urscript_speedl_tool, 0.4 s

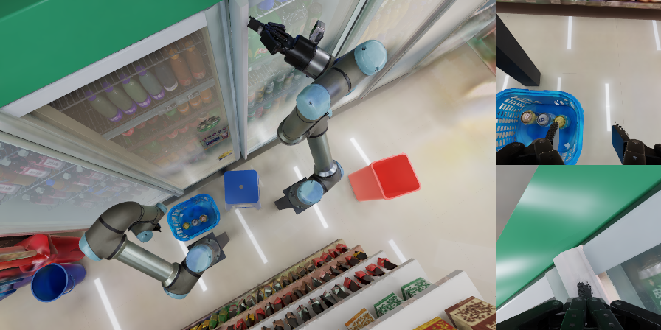R 15 557 491, -88 -30 38, 23 45 87, 0. L -618 1720 -101, 17 94 -30, -86 0 -51, 61. Camera 2397, 0 98 21, 100 0 0

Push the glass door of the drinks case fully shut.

speedl(in_tool([0.001, 0.006, 0.009, -0.01, 0.01, 0.00]), a=5) # right
rq_move(255) # right
speedl(in_tool([0.000, 0.000, 0.000, 0.00, 0.00, 0.00]), a=5) # left
rq_move(80) # left
